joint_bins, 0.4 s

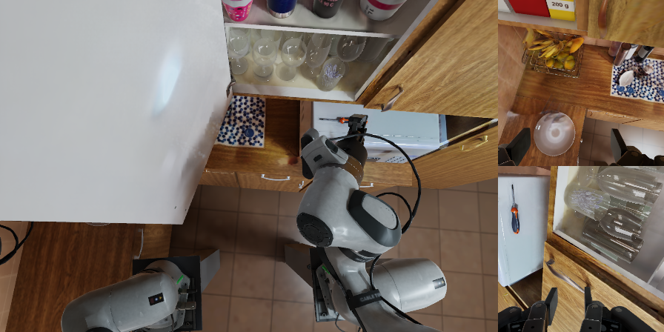R joints 9 -60 17 -169 -50 134 -31, 385 -285 766, 69 -51 -52, 65 10 76, 34. L joints 13 -50 24 -153 5 130 29, 345 526 760, 47 1 -88, 2 -100 0, 89. Camera 160 4 1496, 19 -1 -98, -6 -100 0

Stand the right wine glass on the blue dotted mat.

123 141 131 121 87 159 118 98 128 128 128 128 128 128 128 254
